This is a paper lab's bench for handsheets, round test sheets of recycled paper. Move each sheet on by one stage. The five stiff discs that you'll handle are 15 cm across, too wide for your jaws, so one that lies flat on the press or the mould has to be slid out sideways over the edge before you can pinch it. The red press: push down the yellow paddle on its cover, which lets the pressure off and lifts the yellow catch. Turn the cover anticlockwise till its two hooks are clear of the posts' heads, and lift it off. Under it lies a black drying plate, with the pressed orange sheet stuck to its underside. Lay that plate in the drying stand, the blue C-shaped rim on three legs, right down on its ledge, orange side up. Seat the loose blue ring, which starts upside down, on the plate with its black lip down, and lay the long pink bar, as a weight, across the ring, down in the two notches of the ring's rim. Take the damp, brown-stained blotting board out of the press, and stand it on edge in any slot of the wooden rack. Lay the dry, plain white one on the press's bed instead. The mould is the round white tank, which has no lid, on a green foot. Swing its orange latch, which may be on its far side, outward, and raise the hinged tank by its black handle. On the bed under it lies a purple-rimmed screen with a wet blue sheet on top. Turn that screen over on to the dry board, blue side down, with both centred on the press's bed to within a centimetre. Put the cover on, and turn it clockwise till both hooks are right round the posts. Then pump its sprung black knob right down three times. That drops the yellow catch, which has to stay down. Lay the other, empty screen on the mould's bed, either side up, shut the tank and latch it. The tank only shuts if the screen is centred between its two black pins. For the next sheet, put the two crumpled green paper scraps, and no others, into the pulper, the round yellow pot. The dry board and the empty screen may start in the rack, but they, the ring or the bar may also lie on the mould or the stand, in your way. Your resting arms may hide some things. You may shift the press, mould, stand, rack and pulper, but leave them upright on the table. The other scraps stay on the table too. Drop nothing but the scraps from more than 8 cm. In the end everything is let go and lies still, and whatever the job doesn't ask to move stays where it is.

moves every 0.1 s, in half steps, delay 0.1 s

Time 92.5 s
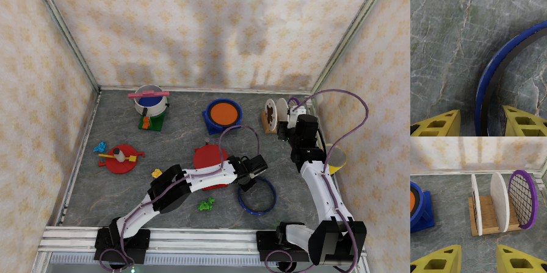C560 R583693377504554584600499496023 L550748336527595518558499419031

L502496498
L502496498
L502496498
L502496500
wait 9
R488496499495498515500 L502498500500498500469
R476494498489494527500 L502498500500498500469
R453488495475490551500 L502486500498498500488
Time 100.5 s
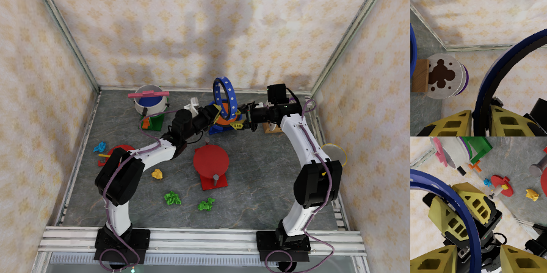C560 R527687377411543516521570432021 L523691391578506562508400500011

R500502500498500500488
R500500500502498502494 L498500502495498494490
R500500500502498502494 L498500502496498496490
R498500500502498502494
L498500502496498496525
L498500502496498496525
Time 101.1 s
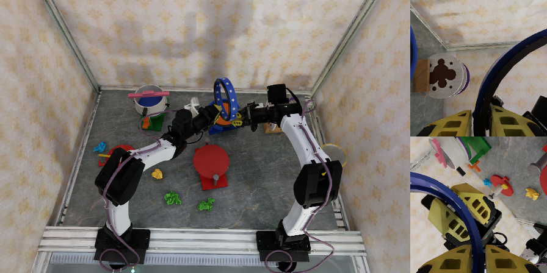C560 R527687377411543516521569431006 L523691390579506561509400499013

L485500491498498498519
R498496502 L474504481
R498496502 L448508463503498508500
R498496500 L427510451503496512500
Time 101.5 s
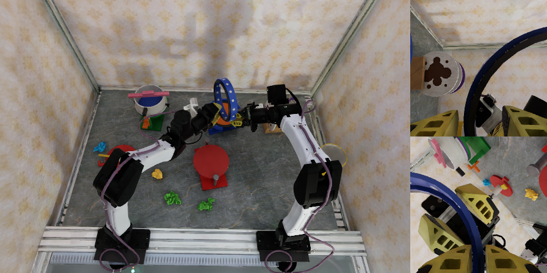C560 R527688377411543516521569431006 L521689388579504562505400500034

L400514462516488535500
L385518478528480555500
R505504514513498491494 L378530487532476575500
R511512525524496479494 L372554491527472590500
